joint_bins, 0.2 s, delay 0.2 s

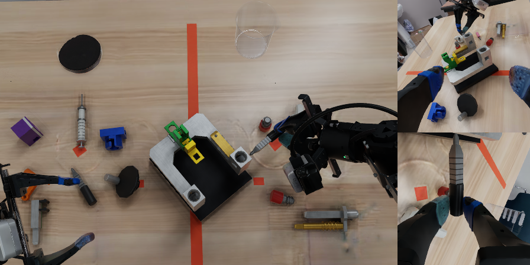R joints 42 42 -68 50 -43 8 41, 359 -150 79, 36 63 -68, 57 43 70, 15. L joints -20 -70 66 79 -9 -22 -63, 223 148 197, 27 -95 -16, -93 -21 -30, 69. Camera 129 -4 816, 30 -1 -95, -4 -100 0

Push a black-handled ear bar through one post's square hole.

129 128 128 129 128 129 128 0 128 128 128 128 128 128 128 189
